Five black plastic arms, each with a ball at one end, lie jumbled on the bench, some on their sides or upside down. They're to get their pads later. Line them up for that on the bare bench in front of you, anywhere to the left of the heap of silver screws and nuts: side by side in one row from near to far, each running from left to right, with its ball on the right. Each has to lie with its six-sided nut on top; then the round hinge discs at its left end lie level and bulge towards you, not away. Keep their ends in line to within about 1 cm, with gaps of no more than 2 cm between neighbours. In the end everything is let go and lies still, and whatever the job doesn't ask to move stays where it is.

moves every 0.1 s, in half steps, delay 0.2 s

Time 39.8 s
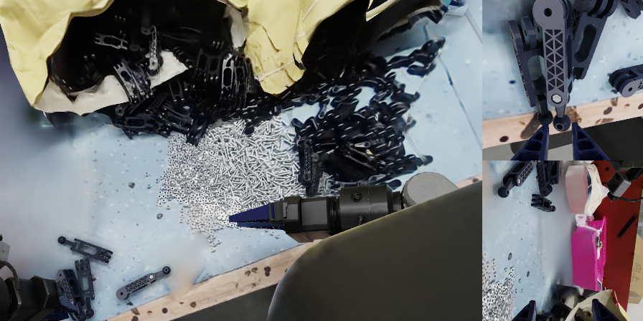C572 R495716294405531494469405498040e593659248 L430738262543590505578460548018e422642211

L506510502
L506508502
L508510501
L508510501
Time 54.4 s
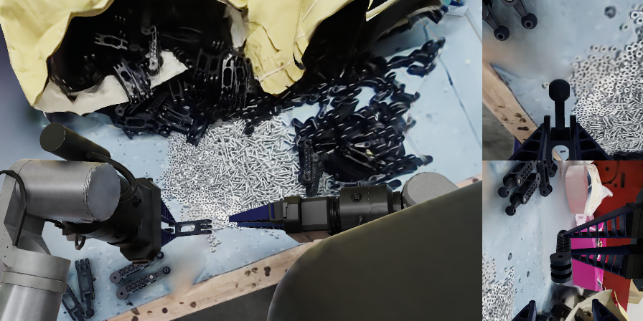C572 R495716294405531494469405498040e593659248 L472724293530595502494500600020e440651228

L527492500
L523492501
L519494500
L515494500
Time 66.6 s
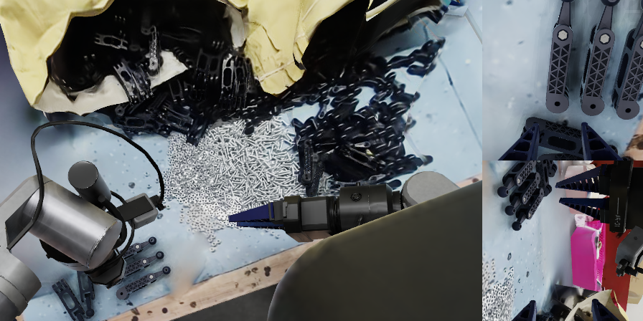C572 R495716294405531494470405498039e594658249 L441736282500600499558499419030e422635230

L470498482500488500500
L480498485500490500500
L482498490501494498500
L484498491501496498500
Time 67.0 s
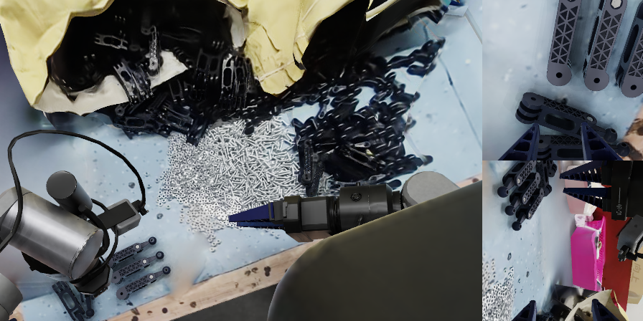C572 R495716294405531494470405498039e594658249 L436736278500600499564500423030e420634227

L485498493500496500500
L489498494500496500500
L489498494502496501500e498504487
L489498494502496501500e499504485
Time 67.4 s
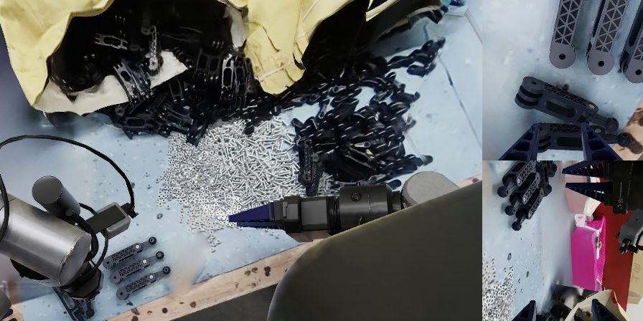C572 R495716294405531494470405498039e594658249 L434736276500600499566499425030e418633225

L492500493500496500500
L492498498500458500500
L494498498500418500500
L499500502500408500500
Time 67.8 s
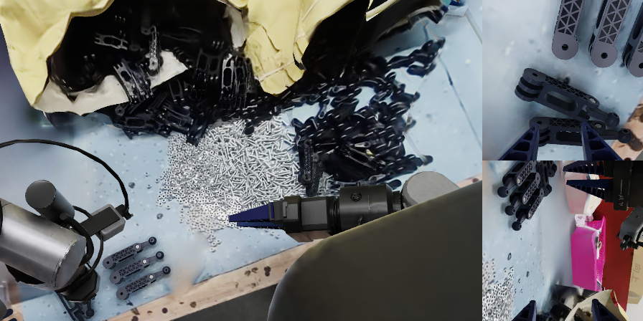C572 R495716294405531494470405498039e594658249 L432736275500600500572500431030e418634223

L500500500500408500500
L498500499500408500500
L498500499500410500500
L499500502500450500500
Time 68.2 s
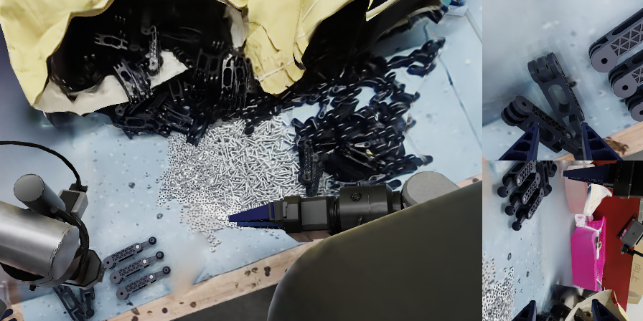C572 R495716294405531494470405498039e594658249 L432736275500600500600500493030e420637221

L500500500500490500500e509510492
Le506508494
hold
hold
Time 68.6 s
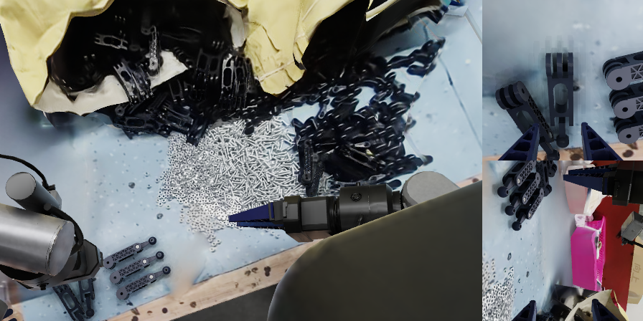C572 R495716294405531494470405498039e594658249 L432736275500600499597500523030e422640220

hold
L499516510
L495530515503498499500
L494528513
L494524504
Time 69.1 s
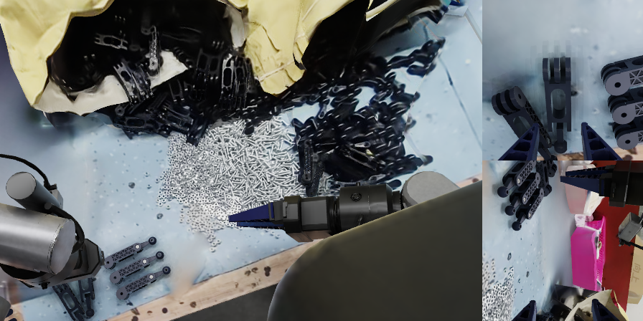C572 R495716294405531494470405498039e594658249 L432739277501600500597499523030e424641221

L499522504
L498520499
L498514499
L498512499
